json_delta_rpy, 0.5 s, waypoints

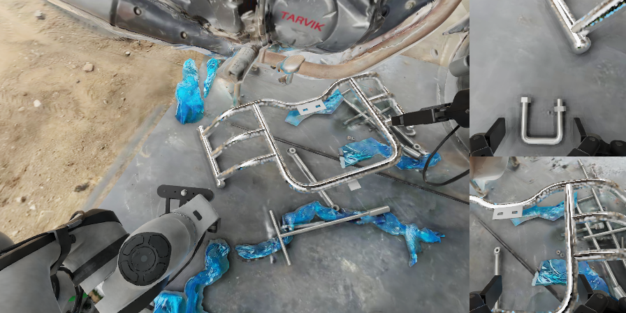R 484 -391 220, 39 38 -84, 45 -88 -18, 89. L 232 95 13, 40 0 -92, 3 -100 1, 82. Camera 76 -34 697, 47 6 -88, 13 -99 0

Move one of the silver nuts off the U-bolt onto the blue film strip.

{"right": {"position": {"x": -0.1, "y": -0.1, "z": 0.0}, "rotation": {"roll": 0.0, "pitch": 0.0, "yaw": -0.1}}, "left": {"position": {"x": 12.2, "y": -0.5, "z": -1.1}, "rotation": {"roll": 0.4, "pitch": -2.7, "yaw": 0.9}, "grip": 0.91}}
